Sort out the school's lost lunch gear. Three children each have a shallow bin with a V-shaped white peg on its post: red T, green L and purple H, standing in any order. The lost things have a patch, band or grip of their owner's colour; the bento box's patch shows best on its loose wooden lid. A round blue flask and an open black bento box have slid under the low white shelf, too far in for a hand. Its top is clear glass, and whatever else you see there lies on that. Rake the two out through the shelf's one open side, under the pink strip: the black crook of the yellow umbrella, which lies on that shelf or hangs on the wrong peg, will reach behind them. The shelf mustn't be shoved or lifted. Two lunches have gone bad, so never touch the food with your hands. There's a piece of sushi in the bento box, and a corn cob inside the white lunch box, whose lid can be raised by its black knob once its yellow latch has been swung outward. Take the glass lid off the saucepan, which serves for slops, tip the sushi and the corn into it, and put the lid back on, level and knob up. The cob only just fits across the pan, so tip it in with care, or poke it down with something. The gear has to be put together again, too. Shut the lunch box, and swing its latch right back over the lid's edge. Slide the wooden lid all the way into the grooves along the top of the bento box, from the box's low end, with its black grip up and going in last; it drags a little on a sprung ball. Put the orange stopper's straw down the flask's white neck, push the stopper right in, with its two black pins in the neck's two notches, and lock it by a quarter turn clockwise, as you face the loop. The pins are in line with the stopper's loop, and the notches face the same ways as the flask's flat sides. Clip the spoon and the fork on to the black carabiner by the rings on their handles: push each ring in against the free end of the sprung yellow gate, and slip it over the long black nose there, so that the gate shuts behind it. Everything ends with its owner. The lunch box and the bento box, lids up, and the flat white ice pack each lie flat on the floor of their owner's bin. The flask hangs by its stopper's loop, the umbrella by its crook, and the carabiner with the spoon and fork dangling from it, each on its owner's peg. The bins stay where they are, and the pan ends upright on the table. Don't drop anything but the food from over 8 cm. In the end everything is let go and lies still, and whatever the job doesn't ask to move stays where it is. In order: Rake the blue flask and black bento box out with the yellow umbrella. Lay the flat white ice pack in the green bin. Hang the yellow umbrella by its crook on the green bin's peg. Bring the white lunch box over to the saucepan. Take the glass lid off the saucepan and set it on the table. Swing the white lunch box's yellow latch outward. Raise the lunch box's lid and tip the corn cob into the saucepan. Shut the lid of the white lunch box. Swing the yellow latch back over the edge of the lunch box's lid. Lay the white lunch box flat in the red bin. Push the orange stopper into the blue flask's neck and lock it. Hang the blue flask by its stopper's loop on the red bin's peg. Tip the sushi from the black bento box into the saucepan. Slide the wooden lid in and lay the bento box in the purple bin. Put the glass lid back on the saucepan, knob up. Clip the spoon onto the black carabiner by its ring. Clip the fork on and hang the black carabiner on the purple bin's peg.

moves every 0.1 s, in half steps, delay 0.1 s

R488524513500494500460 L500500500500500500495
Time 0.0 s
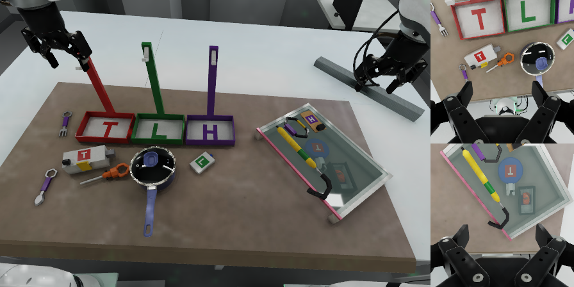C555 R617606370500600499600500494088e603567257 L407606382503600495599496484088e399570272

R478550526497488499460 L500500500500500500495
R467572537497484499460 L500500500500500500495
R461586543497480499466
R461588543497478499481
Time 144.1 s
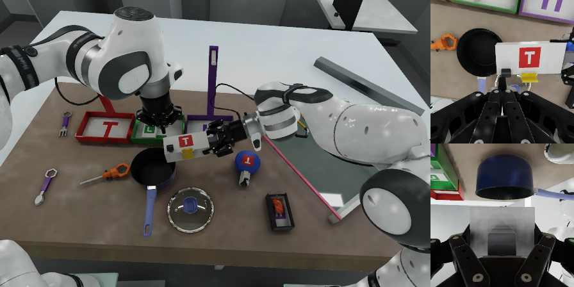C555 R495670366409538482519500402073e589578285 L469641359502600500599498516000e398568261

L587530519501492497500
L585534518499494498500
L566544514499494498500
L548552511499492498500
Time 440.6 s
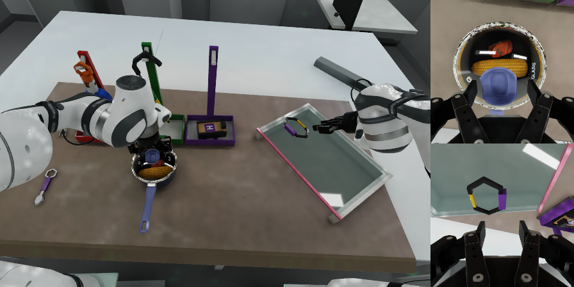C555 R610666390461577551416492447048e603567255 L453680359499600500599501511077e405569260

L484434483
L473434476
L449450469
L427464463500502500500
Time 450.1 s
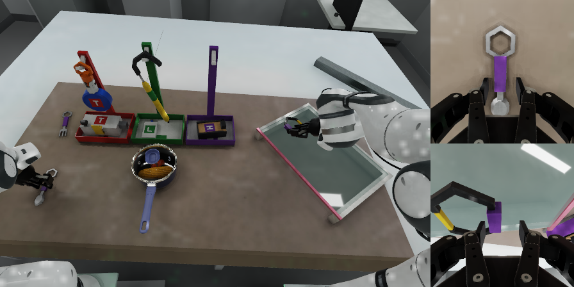C555 R595691405459576550416491446048e602575281 L347710341501600507600499500045e389569259

R499526535 L494524502
R500522532 L494522502
R501520530 L494520502
R501518530 L494520502
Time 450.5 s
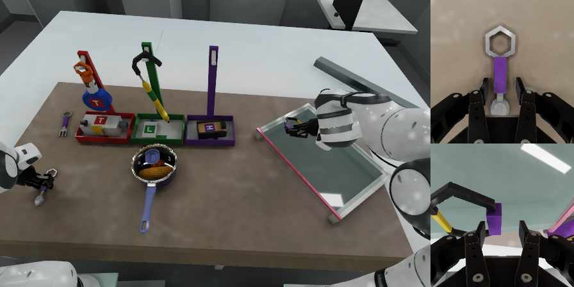C555 R594692406459576550416491446048e602576282 L347711341501600507600499500045e389569260

R502516527 L494518502
R502516527 L496518500
R501516523 L497514499
R501514519 L499510498
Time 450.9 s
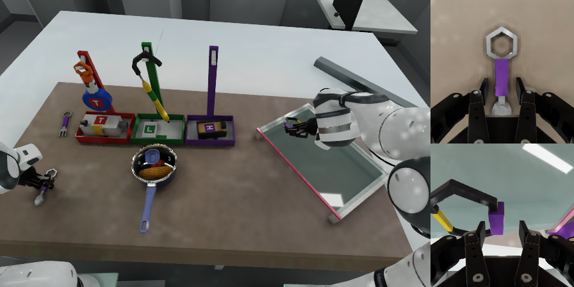C555 R594693407460576551416492447048e602576283 L346712341500600508600500499045e389569261

R503508512 L500510496
R504502505 L500508496
R504496499 L500508496
R502492495 L500508496
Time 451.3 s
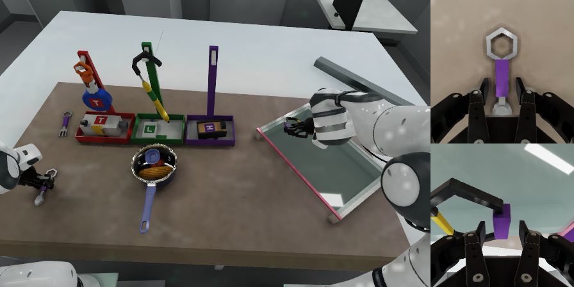C555 R594696410461577551416493447048e602578286 L346712341500600508600500498045e389569261

R501492493 L500508496
R500492494 L500508496
R498494494 L500508496
R497494493 L500508496
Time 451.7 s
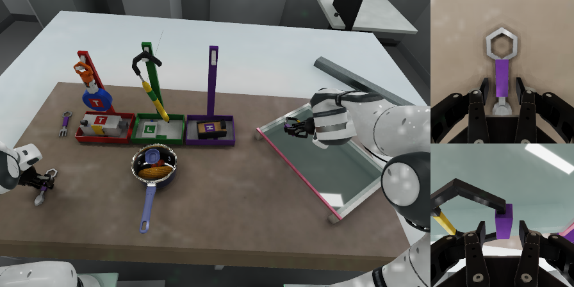C555 R595695410461577551416493447048e602578286 L346712341500600508600500498045e389569261

R497494493 L500508496
R499494492 L500508496
R499496492 L500508496
R499498492 L500508496
R499502492 L500508496
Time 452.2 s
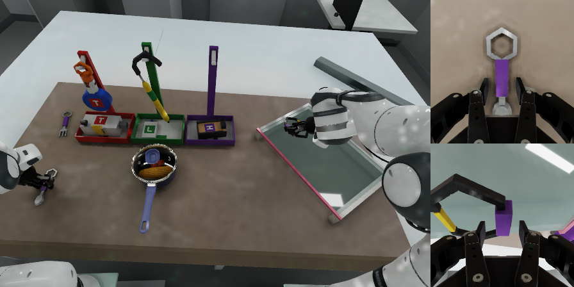C555 R595694410461576552416493447048e602578286 L346712341500600508600500498045e389569261

R499502492 L500508496
R500502494 L500508496
L500508496
L500508496
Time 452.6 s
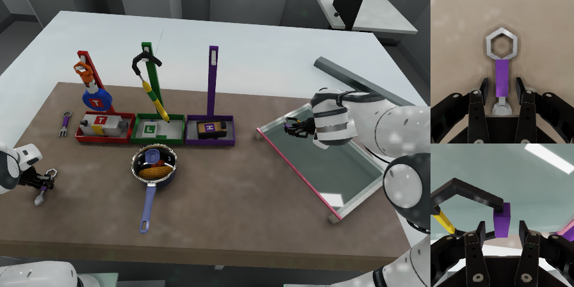C555 R595695409461576551416493447048e602578286 L346712341500600508600500498045e389569261

L500508496
L500508496
L500508496
L500502496
L500494496
L500492496
L500488496
L500488496
L500488496
L500488496
L500488496
L500488496
L500488496
L500488496
L500488496
L500482496
L501476493
L501478493
L501478493
L501478493
L501478493
L501478493
L500478494
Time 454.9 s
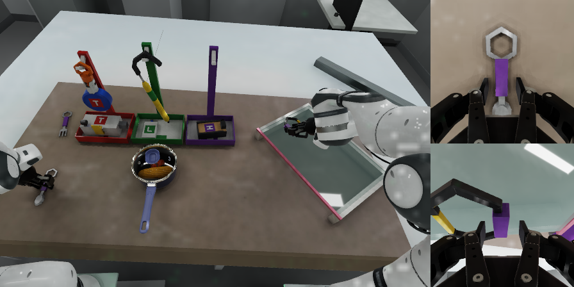C555 R595695409461576551416493447048e602577285 L347712341500600507600500498045e389569261

L497478497
L497482499
L498490501
hold
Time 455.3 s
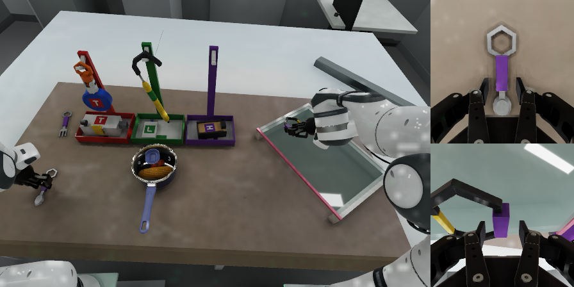C555 R595695409461576551416493447048e602577285 L346709340500600507600500498045e389569258

L502504499
L502508499
L502508499
L499508498
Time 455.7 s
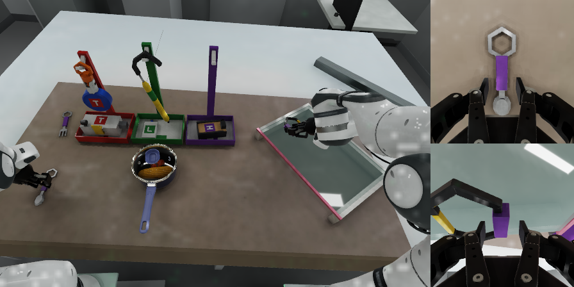C555 R595695409461576551416493447048e602577285 L347709341500600507600500498045e389568257

L499508498
L499508498
L499506498
L498506501
L496504501
L496504501
L497504503
L497502503
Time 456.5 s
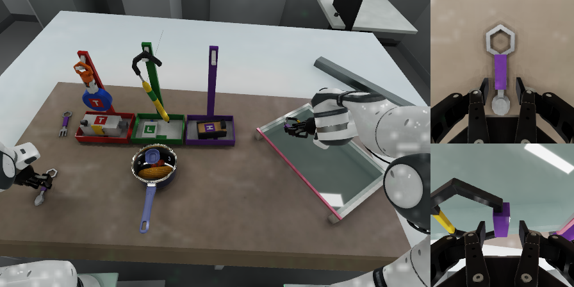C555 R595695409461576551416493447048e602577285 L347709340500600507600500498045e389568257

L497500503
L497500503
L497500503
hold
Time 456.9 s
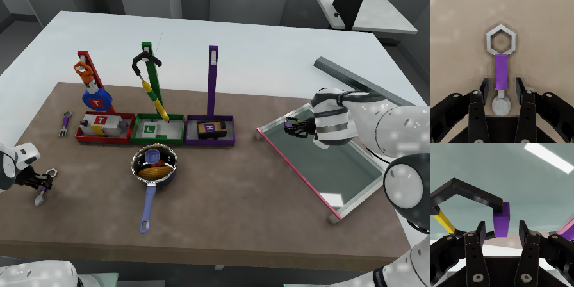C555 R595695409461576551416493447048e602577285 L347709340500600507600500498045e389569258

R498502501500500500460 L499500503500500500460
R498502501500500500460 L499498503500500500460
R498502501500500500460 L499498503500500500460
R500500500500500500467 L499498503500500500471
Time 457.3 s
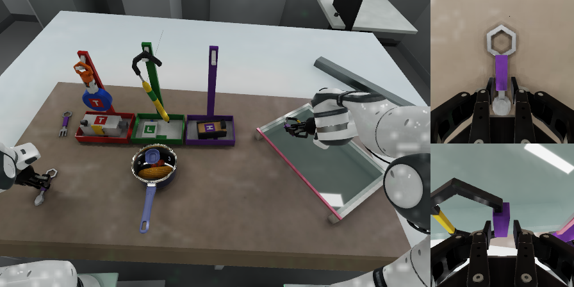C555 R595695409461576551416493447026e602577285 L347709340500600507600501499023e389569258

R500502500500500500481 L500500500499500498484
R500502500500500500481 L503498497
R500502500500500500481 L503498497
L503498497
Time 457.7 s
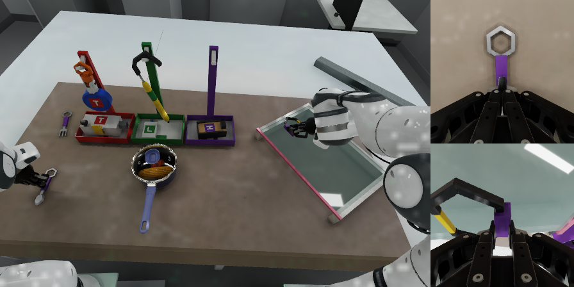C555 R595694409461576551416493447019e602577285 L346709341499600507600501499000e389569258

L503498497
L503498497
L503498497
L503498497
L503498497
L503498497
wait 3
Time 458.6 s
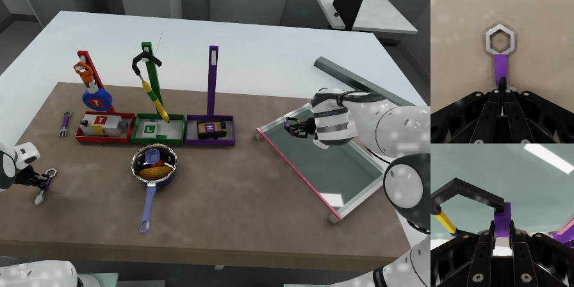C555 R595694409461576551416493447019e602577285 L346709340500600507600500499000e389569258

hold
L501496502
L501496502
L503496503
L503498503
L503498501
L503498501
L503498501
L503498501
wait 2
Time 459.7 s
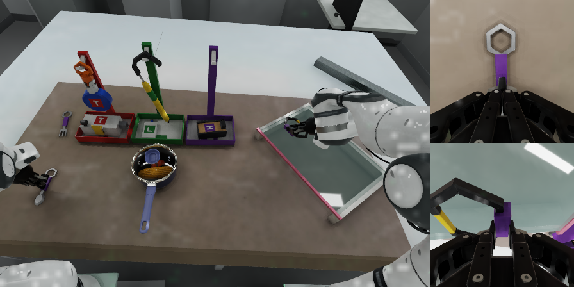C555 R595695409461576551416493447019e602577285 L346709340500600507600500499000e389569258

hold
hold
hold
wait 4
L502500499500500500540
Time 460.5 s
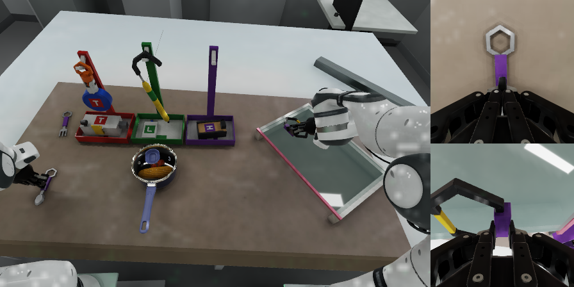C555 R595695409461576551416493447019e602577285 L346709341500600507600500498000e389569258

L501500497500500500540
L501500497500500500539
L501500497500500500528
L501500497500500500516
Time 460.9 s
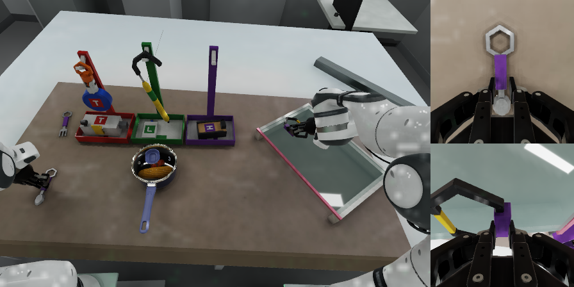C555 R595695409461576551416493447019e602577285 L347709341500600507600500498030e389569257

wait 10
L499504503
L497506503501496502500
L498510505
L497512508501494502500
L497512508501494502500
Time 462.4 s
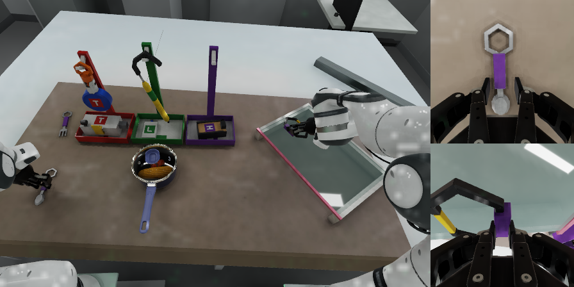C555 R595695409461576551416493447019e602577285 L347709340501600507600500498041e389568257

L496514510501494502500
L496512510501494502500
L496512510501494502500
L496512510501494502500
L496512510500494500500
L497514508498494501500
L496514506
L496512506
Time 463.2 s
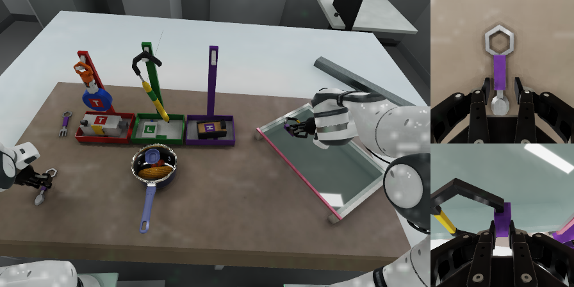C555 R595695409461576551416493447019e602577285 L347709341501600508600499501041e389569258

L496506506
L496502506
L496496506
L496494506
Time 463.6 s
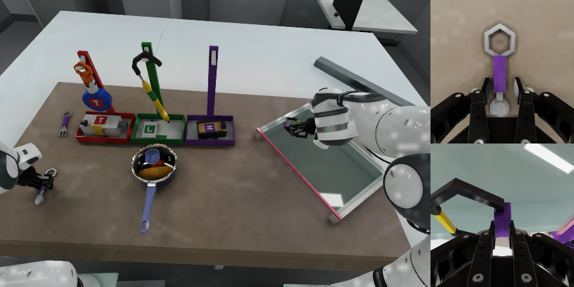C555 R595695409461576551416493447019e602577285 L347711341500600507600500502041e389569260

L497494503
hold
hold
L503500497
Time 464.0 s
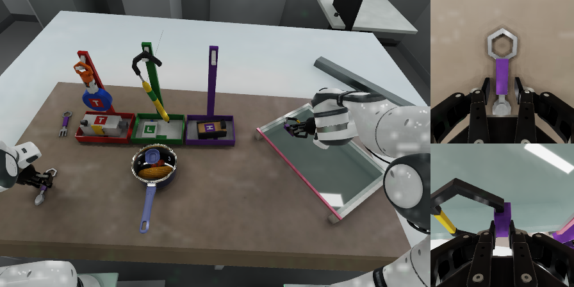C555 R595695409461576551416493447019e602577285 L346711342500600507600500502041e389569260

L503500497
hold
hold
hold
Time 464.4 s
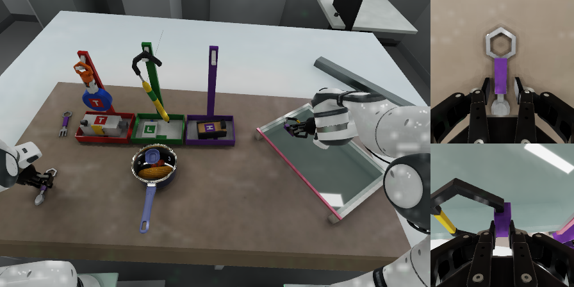C555 R595695409461576551416493447019e602577285 L347711341500600507600500501041e389569260

hold
L499500498500500500460
L499500498500500500460
L499500498500500500461
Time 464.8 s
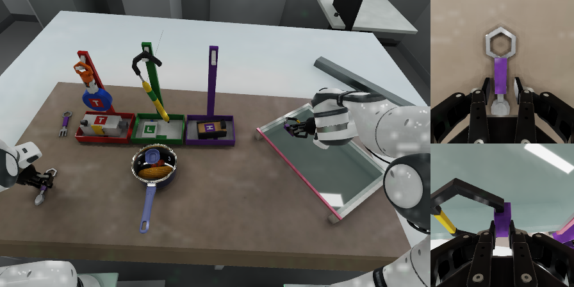C555 R595695409461576551416493447019e602577285 L347711341500600507600500501033e389569260

L499498498500500500475
L499500498500500500483
L499500498500500500483
L499500498500500500483
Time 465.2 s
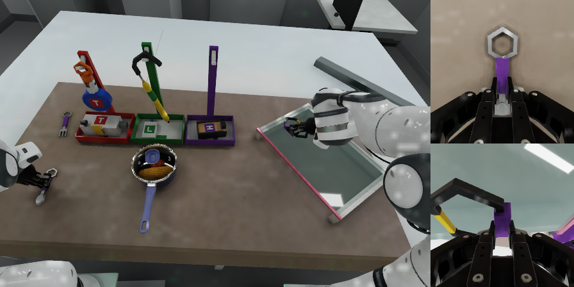C555 R595695409461576551416493447019e602577285 L347711341500600507600500501018e389569260

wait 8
R500464500 L500458500
R500428500 L500416500
R491400499501498497490 L509378505503506501490
R479374496504492494490 L517352510505512502490
R452374487511482489490 L530360510506520504490
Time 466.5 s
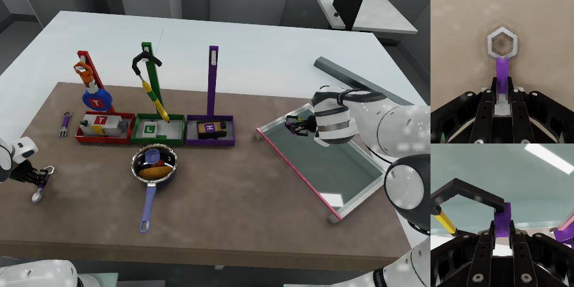C555 R595691410461577551416493447019e602577284 L347703342501600504600499501018e390568255

R433386477515474483490 L536382509506524504490
R426412471516472481490 L544400513504528505490
R430438465517470478490 L548412517503534503490
R438452464518470475490 L551416520503540503490
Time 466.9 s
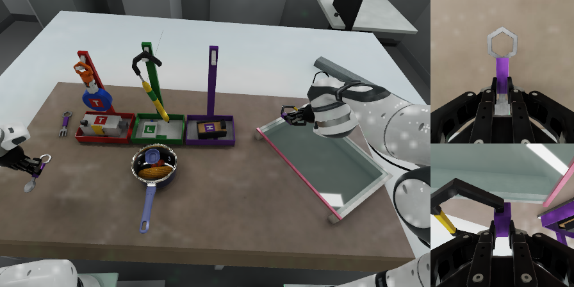C555 R586678412460575552422502438019e600574278 L352686344502600506600499491018e394569241

R444458467517472474490 L553414526503542503490
R444456468518472475490 L555412525503542501490
R444452468518472475490 L555410525503542501490
R444448468518472475490 L557408524503542501490
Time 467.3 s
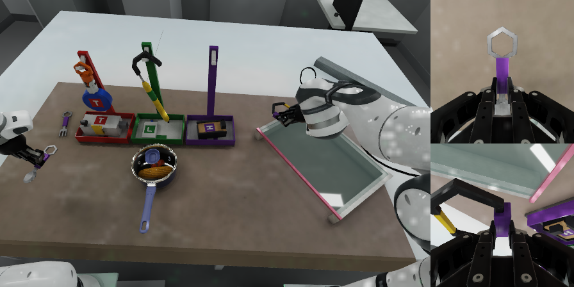C555 R576676410460575553432514428019e598573276 L359674348502600505597499475018e394570237

R446448468520472475490 L558408526504542500490
R446448468520472475490 L558410526504542499490
R446448468520470475490 L560410526504542499490
R444448468520470475490 L562410525503542497490
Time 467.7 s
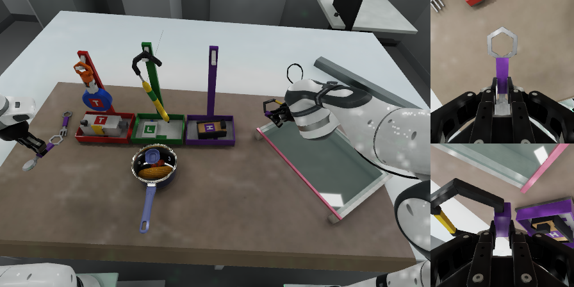C555 R567673409460574553444526421019e596572274 L367662351502600505591501457018e394570234

R447448470520472475490 L562412527503542497490
R447448470520472475490 L562412527503542497490
R447450470520472475490 L563412529505542496490
R447450470520472475490 L563412529503542497490
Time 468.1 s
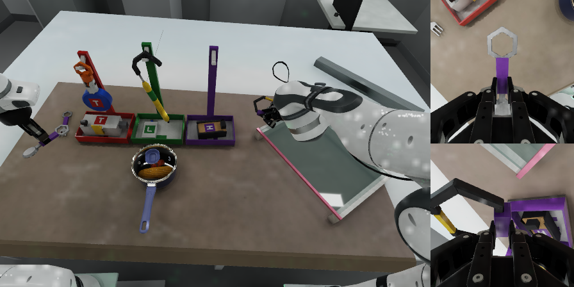C555 R557670408460574554458537417019e594572273 L375650355502600504581501442018e393570234

R447450470520472475490 L561412529503542497490
R445448470520472475490 L561414529503542497490
R447448470520472475490 L558418533500540496490
R439444471524470473490 L557420535500540496490
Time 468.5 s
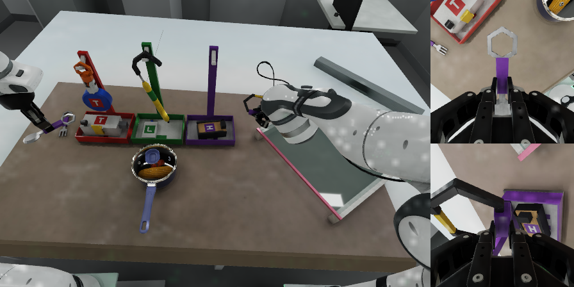C555 R548668406460574554474547416019e593572272 L383638358503600505569501428018e392570235

R430442470527466470490 L557422540499540496490
R421440469530462467490 L556440542499532498490
R416438469530460467490 L556456544499526498490
R415438470530460467490 L552476544499518498490
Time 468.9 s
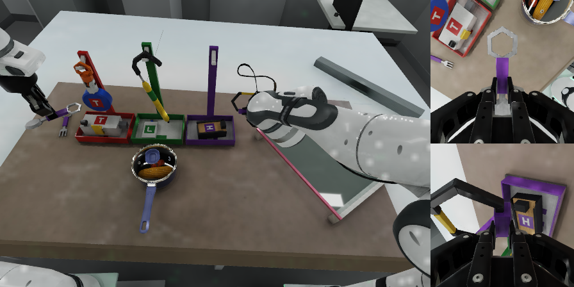C555 R536665404460574555495558419019e591572271 L391627361504600504557501418018e392570238

R418438473530460468490 L549490541499512496490
R417438475530462468490 L538496535499508496490
R416438478530462468490 L528496527499506496490
R412438479529464469490 L519496520500506496490
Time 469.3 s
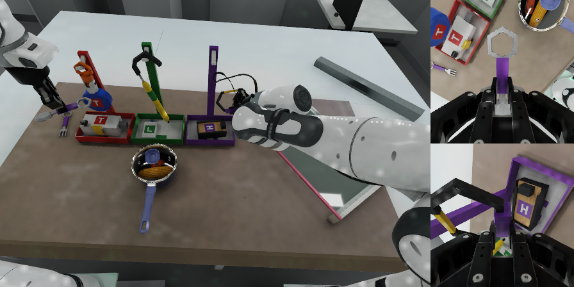C555 R523661401461573556522566428019e589571270 L397625365504600504554501416018e392569243

R411438482529464471490 L514494514
R410438486529466471490 L511494511
R410440491530466473490 L510494509
R408442496530466473490 L510494509
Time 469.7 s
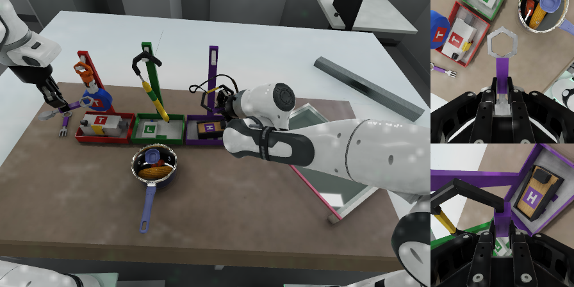C555 R510656398461573557546569444019e588572270 L397626366504600503553501415018e393569244

R406444497528466474490 L510494509
R406446497527466472490 L507494508
R406446497527466470490 L503498507
R406444497527466470490 L500500506
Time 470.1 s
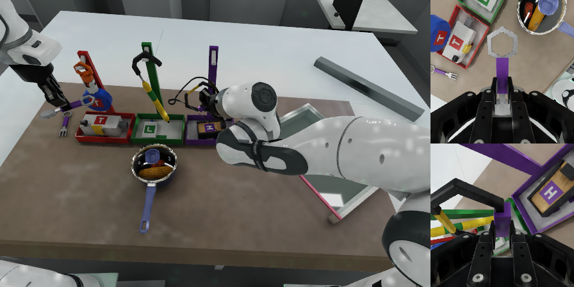C555 R496652396461571559565567463019e585573272 L399625367505600504552501415018e392569245

R407444499529466469490 L499502503
R409442498529466469490
R409444498529466469490
R409442500530464468490
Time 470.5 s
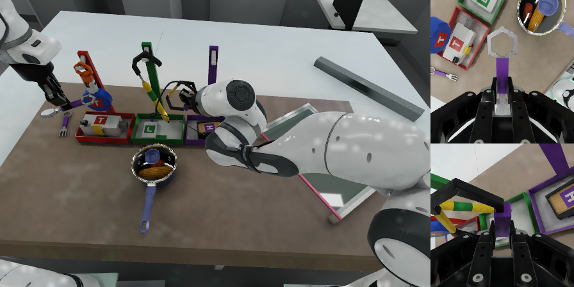C555 R482648394461570559579559483019e581575274 L399625367506600504551500414018e392569245

R409442500530464467490
R410442502532464466490
R408440500532466466490
R406440501532466468490
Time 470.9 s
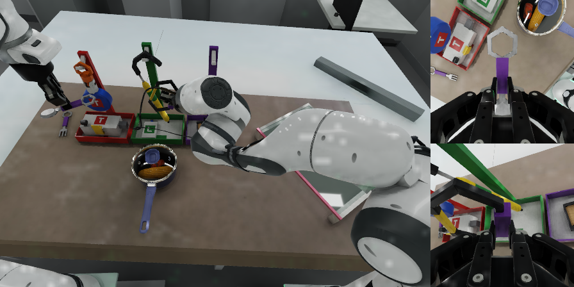C555 R469644392461570560589545506019e576577277 L399625367506600504551500414018e392569245

R406438501532466468490
R406438501532466468490
R408438502530466468490
R431444506525476477490
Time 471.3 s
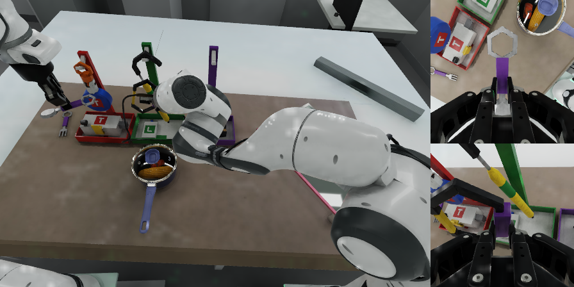C555 R455640390461569561592528527019e570581279 L399625367506600504551500414018e392569245

R440446507522480480490
R450446509523482482490
R454446508521482483490
R462448507519486488490
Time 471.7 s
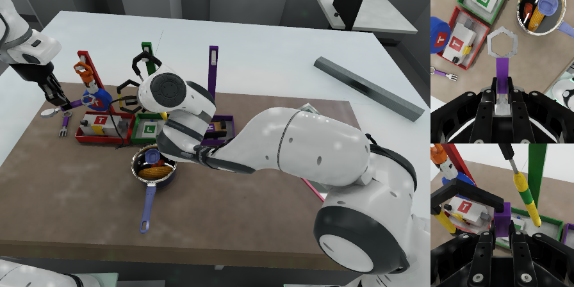C555 R446638390461568561590516540019e565585282 L399625367506600504551500414018e392569245

R466448507517490489490
R473450507518492491490
R474452506516492491490
R478452504514492492490
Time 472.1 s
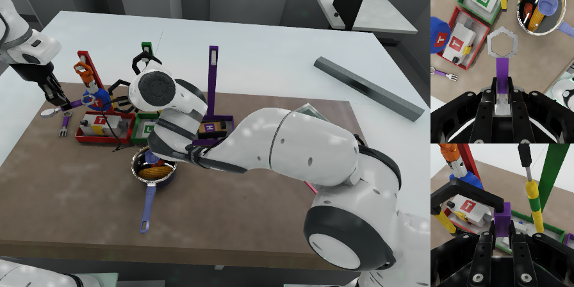C555 R441637389460568562588508547019e562588283 L399625367506600504551500414018e392569245

R480452504514494492490
R487454505513496495490
R487452505514496497490
R487454505514496497490
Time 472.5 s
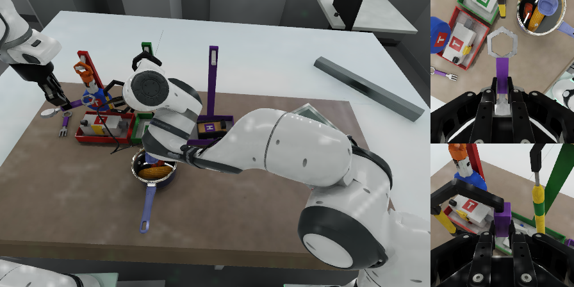C555 R438636389460568562586504551019e560589284 L399625367506600504551500414018e392569245

R490454506512498497490
R493456505510500498490
R498456505510500498490
R500456506509500501490
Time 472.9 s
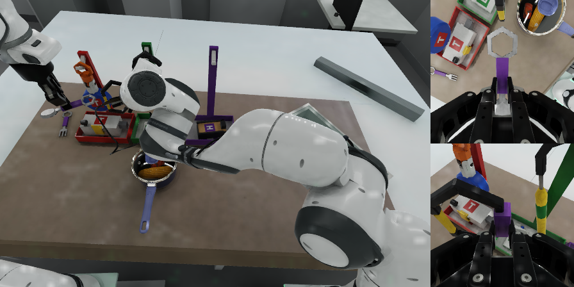C555 R436636389460567562585502552019e559590284 L399625367506600504551500414018e392569245

R500456506509502501490
R502458506509502501490
R501464504507502501490
R503476503
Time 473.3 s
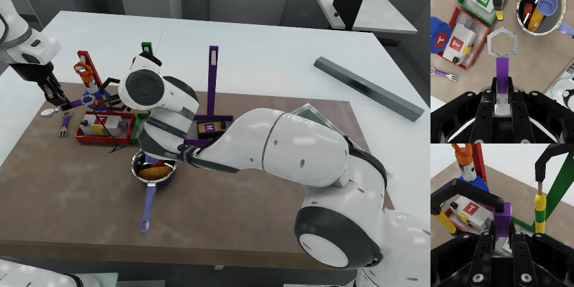C555 R436633390460566564585500553019e559590284 L399625367506600504551500414018e392569245

R506488500
R508496499
R507500497
R505500496
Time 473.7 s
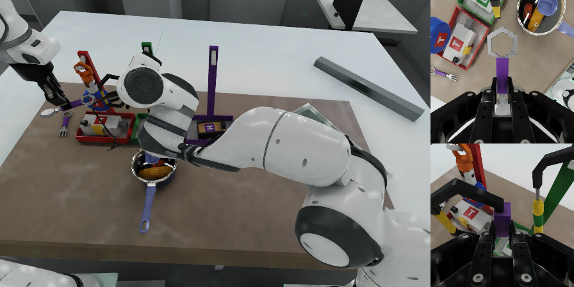C555 R436630390460565565585500552019e559590284 L399625367506600504551500414018e392569245

R504500494
R504500494
R505500496
R505502496
R505504496
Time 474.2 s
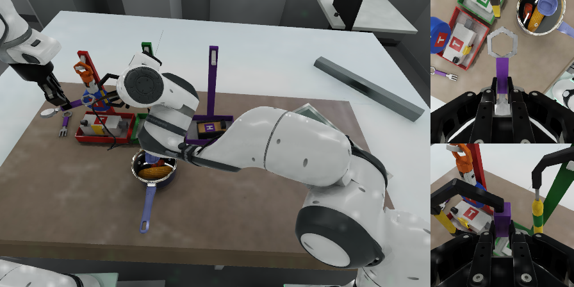C555 R436630390460564565586501552019e560590284 L399625367506600504551500414018e392569245

R505504496
R503504497
hold
hold
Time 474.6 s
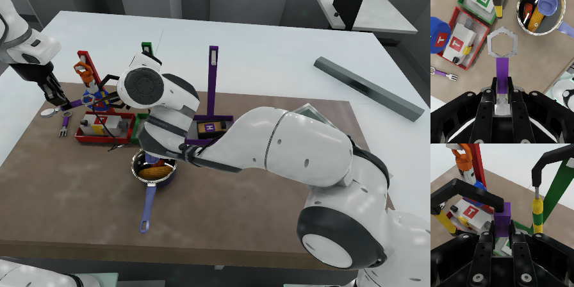C555 R436631390460565565585500552019e560590284 L399625367506600504551500414018e392569245

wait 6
L510500509
L519500516
L530500522
L535500529498498501490
